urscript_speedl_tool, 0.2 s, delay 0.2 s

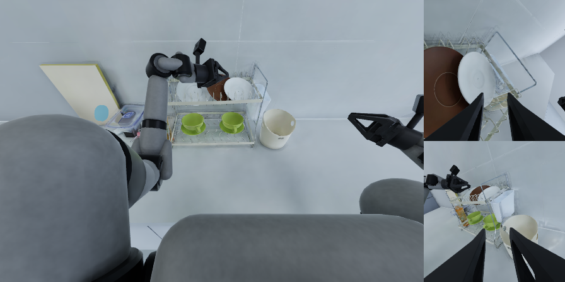R 430 278 368, -70 -6 71, 67 28 69, 30. L 43 235 567, 79 30 53, 59 -60 -54, 30. Base. Camera 563, 0 72 70, 100 0 0

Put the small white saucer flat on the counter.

speedl(in_tool([0.000, 0.000, 0.000, 0.00, 0.00, 0.00]), a=5) # right
rq_move(169) # right
speedl(in_tool([0.020, -0.034, 0.028, 0.13, -0.18, -0.18]), a=5) # left
rq_move(170) # left
set_base([0.000, 0.000, 0.00])
